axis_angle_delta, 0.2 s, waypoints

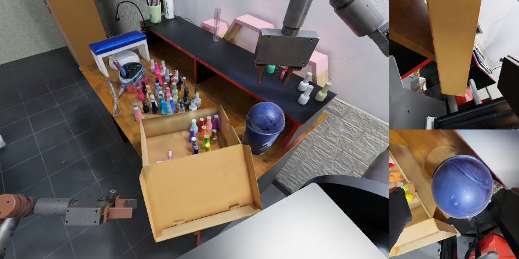R 502 -480 304, 0 -1 -100, -56 -83 1, 69. L 391 66 78, -39 -91 -15, -57 11 81, 72. Base. Head -25 50. Camera 146 -35 659, 58 -27 -77, -43 -90 0

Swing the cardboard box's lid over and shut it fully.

right position: 0.0 0.0 0.0; rotation: 0.10 0.74 0.66 0.3; gripper: 7.1
left position: -0.6 -2.6 -0.4; rotation: 0.91 -0.33 0.24 1.1; gripper: 7.2
base: 0.0 0.0 0.0
head: 0.4 -0.2
